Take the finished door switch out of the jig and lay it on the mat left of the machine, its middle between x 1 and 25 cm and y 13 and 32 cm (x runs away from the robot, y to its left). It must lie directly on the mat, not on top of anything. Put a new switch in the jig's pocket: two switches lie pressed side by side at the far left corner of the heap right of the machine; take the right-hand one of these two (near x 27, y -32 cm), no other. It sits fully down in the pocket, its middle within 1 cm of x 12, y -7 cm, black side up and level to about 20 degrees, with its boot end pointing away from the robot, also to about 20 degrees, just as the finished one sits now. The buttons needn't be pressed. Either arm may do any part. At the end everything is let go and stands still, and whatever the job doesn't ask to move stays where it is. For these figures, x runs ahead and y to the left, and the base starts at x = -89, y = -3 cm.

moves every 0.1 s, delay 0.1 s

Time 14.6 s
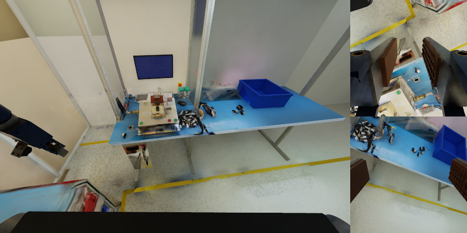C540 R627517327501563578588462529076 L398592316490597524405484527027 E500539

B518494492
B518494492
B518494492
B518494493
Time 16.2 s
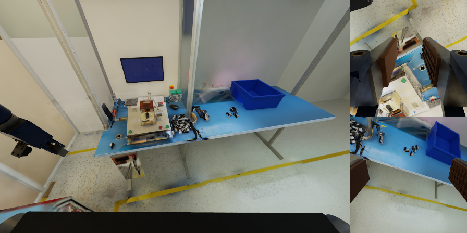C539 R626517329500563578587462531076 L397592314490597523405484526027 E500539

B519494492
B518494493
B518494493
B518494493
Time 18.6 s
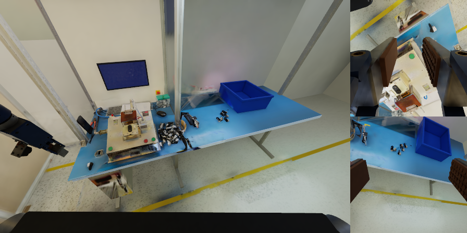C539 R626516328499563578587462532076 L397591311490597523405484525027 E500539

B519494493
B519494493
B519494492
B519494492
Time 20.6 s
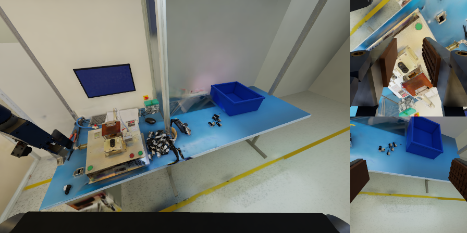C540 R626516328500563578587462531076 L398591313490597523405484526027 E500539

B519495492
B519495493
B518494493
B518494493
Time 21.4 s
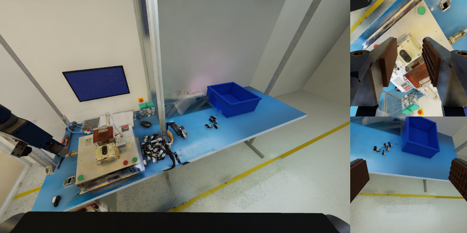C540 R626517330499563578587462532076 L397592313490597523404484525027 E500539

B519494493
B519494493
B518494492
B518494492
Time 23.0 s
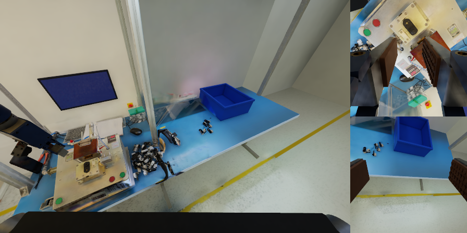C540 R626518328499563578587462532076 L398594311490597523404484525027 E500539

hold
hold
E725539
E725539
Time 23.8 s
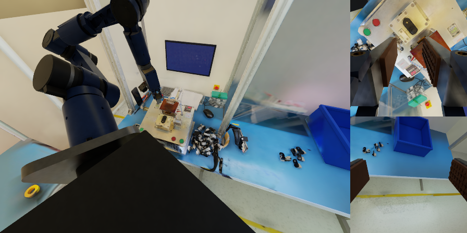C547 R657516214553563557585462463076 L480591360509597524448484584027 E544547

hold
hold
L501503502500498499500
L505510505499494498500
L509519509499489497500
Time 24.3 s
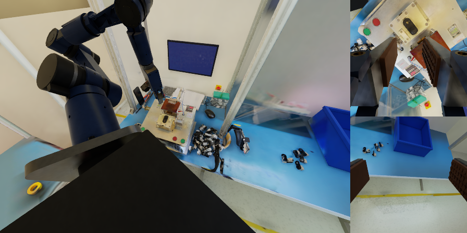C547 R656516212554563556584462461076 L483592361509597523448485584027 E545547

L511528513499484497500
L510536516498481496500
L507543518498481496500
L503547517498480496500
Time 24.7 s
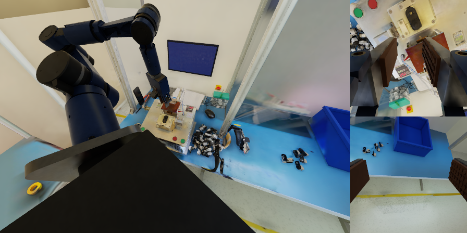C547 R656516212554563556584462461076 L488605367511597524427491568027 E545547

L497548515498480497500
L494547512498483498500
L490544508498485498500
L490536505498488498500
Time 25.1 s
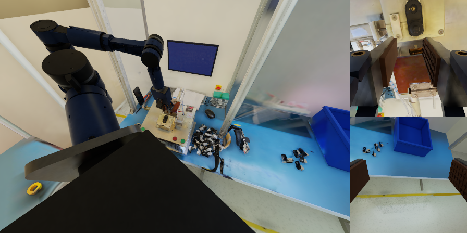C547 R656516212554563556584462461076 L488624374510597524410498544027 E545547

L491527503499492499500
L493517500499495500500
L497507500
hold
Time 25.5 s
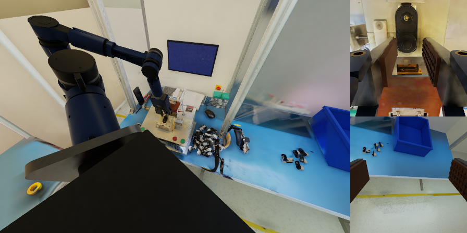C547 R656516212554563556584462461076 L485634375509597524406500534027 E545547

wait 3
L500501500
L501502500
L501503500
L501503500
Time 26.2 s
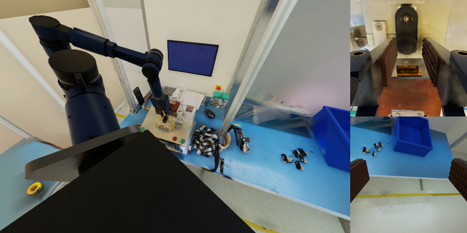C547 R656516212554563556584462461076 L485635375509597523406500534027 E545547

L501503500
L501503500
L501502500
L501502500
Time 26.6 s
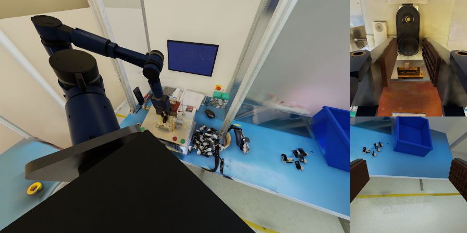C547 R656516212554563556584462461076 L486636375509597523406500534027 E545547

L500502501
L500503501
L500503501
hold
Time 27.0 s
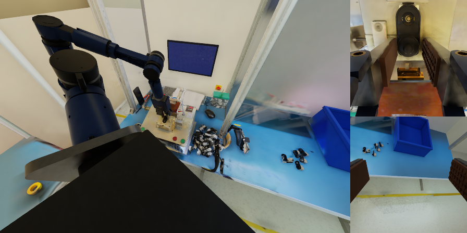C547 R656516212554563556584462461076 L486636375509597523406500534027 E545547

L500501500
L500502500
hold
hold
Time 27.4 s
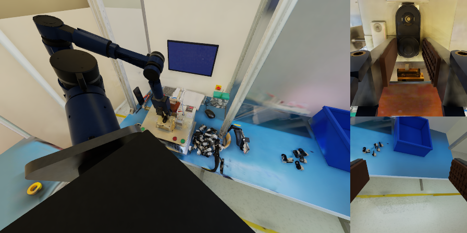C547 R656516212554563556584462461076 L486637375509597523406500534027 E545547

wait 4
L500501500
L501502500
L500501500
hold
L500501500500500500472
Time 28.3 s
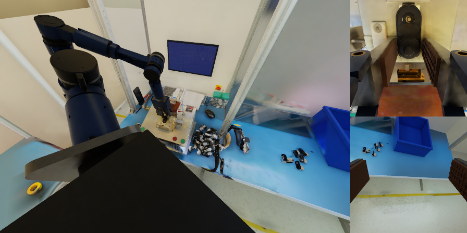C547 R656516212554563556584462461076 L486637375509597523406500534027 E545547

L500501500500500500472
L500500500500500500478
L500500500500500500478
L500500500500500500478
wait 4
L499493498
L499486496
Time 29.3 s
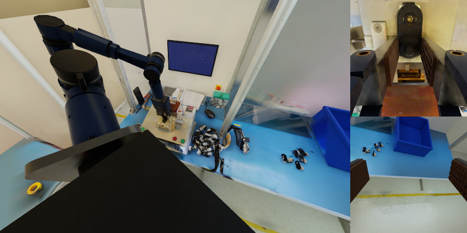C547 R656516212554563556584462461076 L486637375509597523406500534023 E545547

L498482497
L497481497
L493489501499499498490
L490496504498498497490
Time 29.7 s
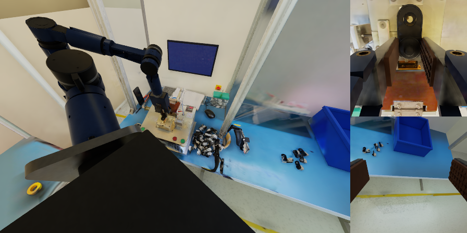C547 R656516211554563556584462461076 L485630374509597523406501534023 E545547

L486498505498497498490
L486498505498497499490
L486498505497498499490
L490499504498499498490
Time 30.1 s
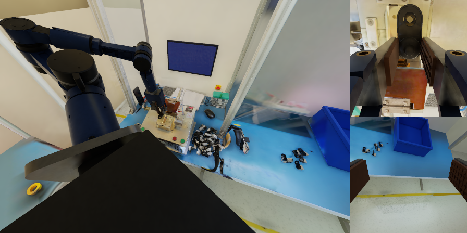C547 R656516212554563556584462461076 L479629376511597520405504532023 E545547

L489501505499497499490
L487502505498497499490
L487502505497498498490
L486502505498498498490
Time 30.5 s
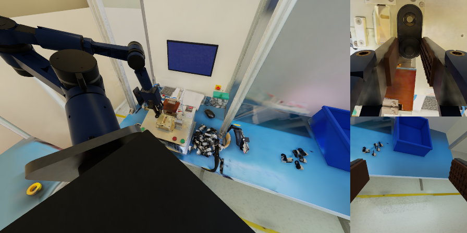C547 R656516212554563556584462461076 L475629377513598517405508530023 E545547

L485502506498497499490
L485502505497497499490
L486502505498498499490
L487502505498498499490
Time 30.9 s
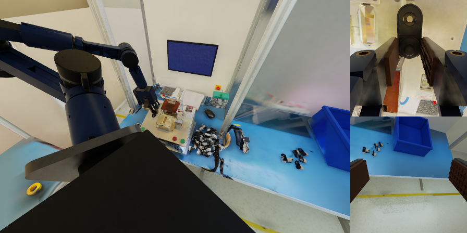C547 R656516212554563556584462461076 L469630379515598514404511527023 E545547

L488504504498498498490
L487505505498498499490
L486506505497497499490
L487506504497497498490
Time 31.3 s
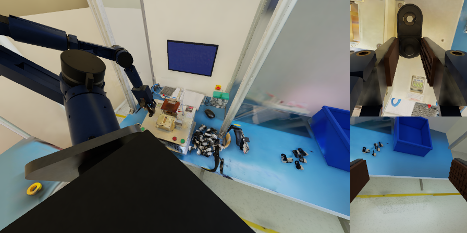C547 R656516212554563556584462461076 L465631381517598511404514524023 E545547

L485506504497498499490
L485506504497498499490
L486506504497497499490
L487506504498497499490
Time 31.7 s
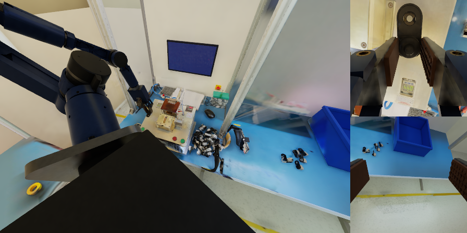C547 R656516212554563556584462461076 L459633383520598507404518520023 E545547

L488506504498498499490
L486506503497498499490
L487507503497498499490
L487507503497497499490
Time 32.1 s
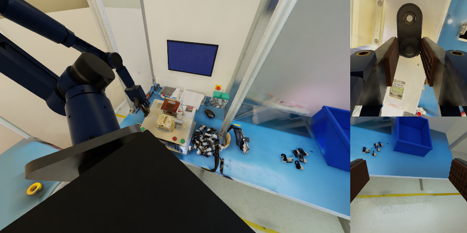C547 R656516212554563556584462461076 L455635385522597504404521517023 E545547

L487507504497498499490
L486507504497498499490
L487507504497498499490
L488506503498497499490
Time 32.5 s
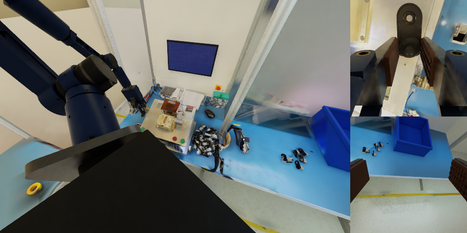C547 R656516212554563556584462461076 L449638388524597501404524514023 E545547

L489507503498498498490
L488507504497498498490
L488508503497498499490
L489508504498498499490
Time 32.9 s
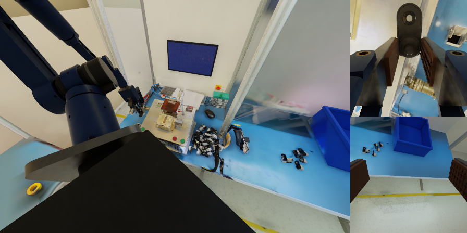C547 R656516212554563556584462461076 L444641390527596499404527510023 E545547

L489508504498498499490
L488508503497498499490
L488508503497498499490
L490507504498498499490
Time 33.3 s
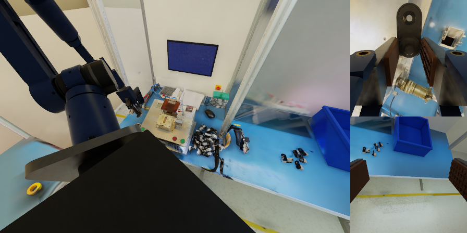C547 R656516212554563556584462461076 L440644391529596496404529506023 E545547

L490507503
L489508503499499499490
L490508504
L489509504
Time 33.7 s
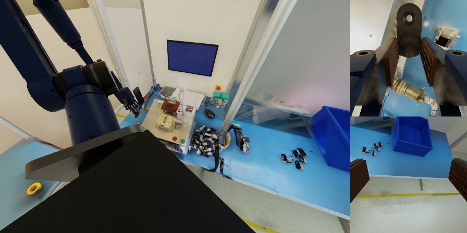C547 R656516212554563556584462461076 L435647393530595495405531504023 E545547

L489509504499499500490
L489509504
L490508504498500500490
L491507503
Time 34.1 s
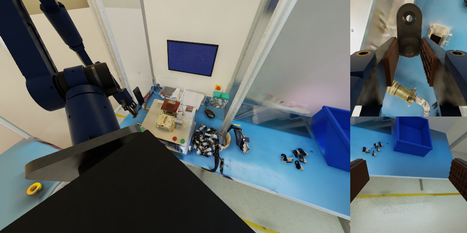C547 R656516212554563556584462461076 L431650395530595494405531503023 E545547

L491508503499499499490
L490509503
L490510504
L490509504
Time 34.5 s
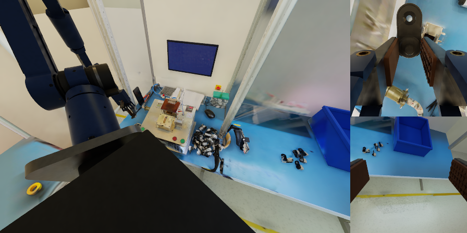C547 R656516212554563556584462461076 L427653397531595492405532502023 E545547

L490509503499499500490
L490509503
L490509504499500499490
L492509504
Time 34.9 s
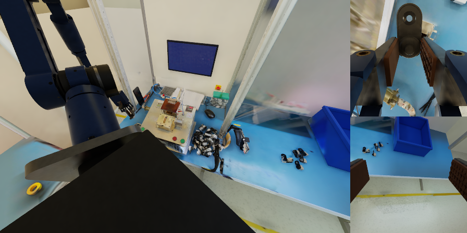C547 R656516212554563556584462461076 L422657399532594492405532501023 E545547

L491509503499499500490
L491509503
L490510504499499500490
L491510504
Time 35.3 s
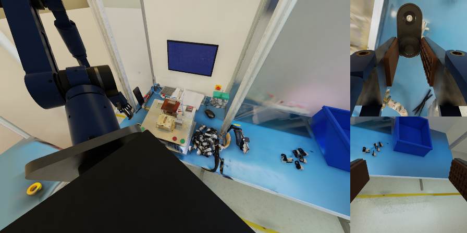C547 R656516212554563556584462461076 L418661400532594491405532499023 E545547

L491509503499500499490
L490509503
L490510504499499500490
L492509503
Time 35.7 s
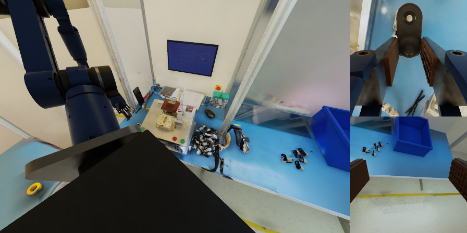C547 R656516212554563556584462461076 L414665402533594490406533498023 E545547

L493510503499500499490
L493511503
L493512502
L494511502499499500490
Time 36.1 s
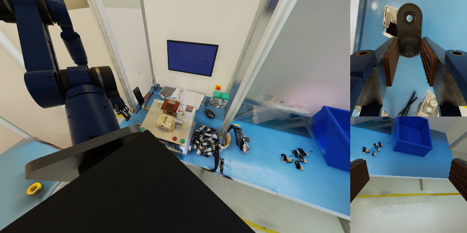C547 R656516212554563556584462461076 L411669404534593489406534498023 E545547

L495509502
L495509502
L496508501
L497507501
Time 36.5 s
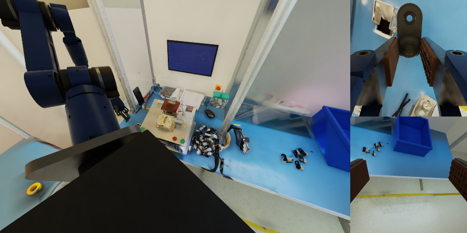C547 R656516212554563556584462461076 L409672405534593488406534496023 E545547

L497506501
L497506501
L497505501
L498505501
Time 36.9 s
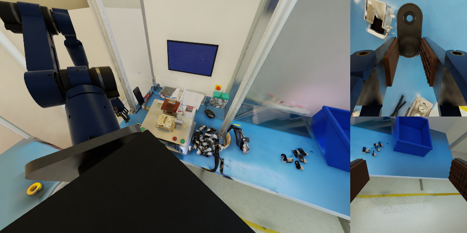C547 R656516212554563556584462461076 L407675405534593488406534496023 E545547

L498505501
L499504500
L499504500
L499504500
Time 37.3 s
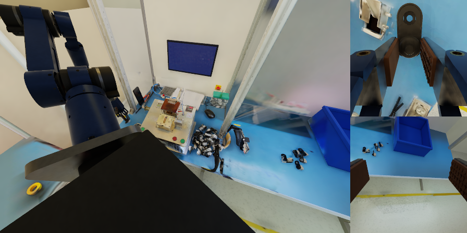C547 R656516212554563556584462461076 L406677405534593488406534496023 E545547

L500504501
L500503501
L499502500
L499502500
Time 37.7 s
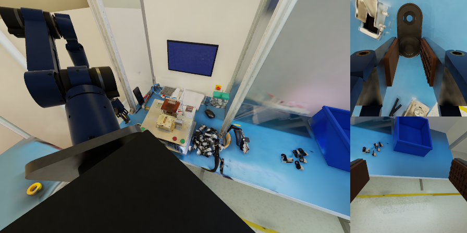C547 R656516212554563556584462461076 L406678405534593488406534496023 E545547

L499503500
L500503501
L500502500
L500502501
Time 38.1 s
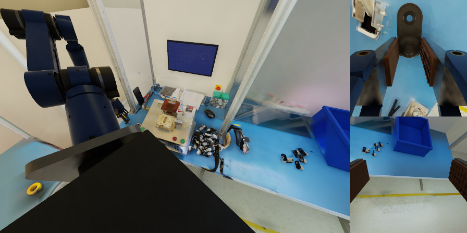C547 R656516212554563556584462461076 L406679405534593488406534496023 E545547

L499503501
L499503500
L500503500
L500502500
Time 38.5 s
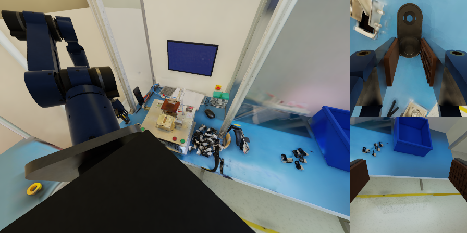C547 R656516212554563556584462461076 L406680406534593488406534496023 E545547

hold
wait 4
L500501500499500500526
L500501500499500500526
L500501500500500500522
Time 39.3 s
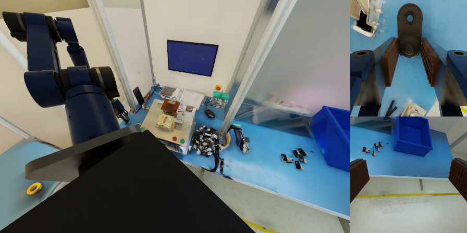C547 R656516212554563556584462461076 L405681406534593488406534496033 E545547

L500501500500500500506
hold
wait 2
L499488501
L498477501
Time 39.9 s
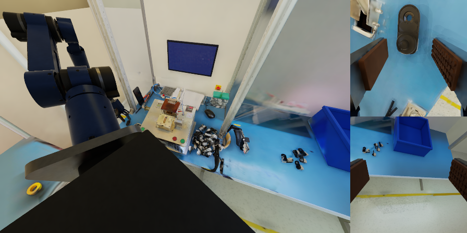C547 R656516212554563556584462461076 L406680406534593487406534496047 E545547

L507467497501497503500
L517460492501494506500
L527458488502492508500
L535461486503491510500
